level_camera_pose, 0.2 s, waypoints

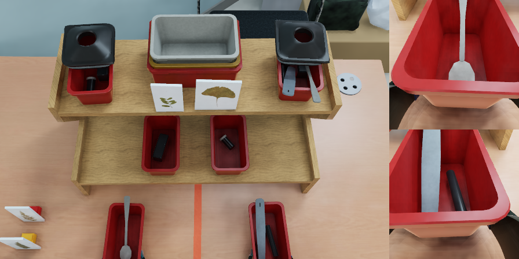R 183 990 142, 0 26 96, 100 0 0, 75. L -179 991 139, -1 28 96, 100 1 1, 74. Camera 1019, 0 90 45, 100 0 0
R546748286500526596600500500075 L455748285499528596600501501074

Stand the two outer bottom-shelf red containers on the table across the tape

R546748285501527596600500499054 L455748285499528596600501501054
